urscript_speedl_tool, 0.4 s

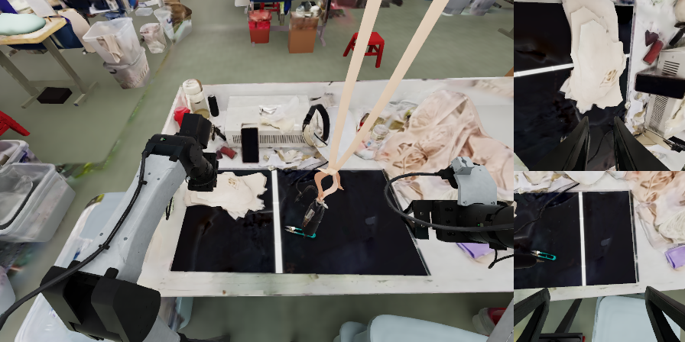R 340 396 175, 4 87 50, 100 -2 -5, 98. L -151 500 352, 3 92 39, 7 -39 92, 27. Camera 716, -2 80 60, 100 3 0

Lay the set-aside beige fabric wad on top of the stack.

speedl(in_tool([0.000, 0.000, 0.000, 0.00, 0.00, 0.00]), a=5) # right
rq_move(0) # right
speedl(in_tool([0.001, 0.001, -0.001, 0.00, 0.00, 0.00]), a=5) # left
rq_move(182) # left
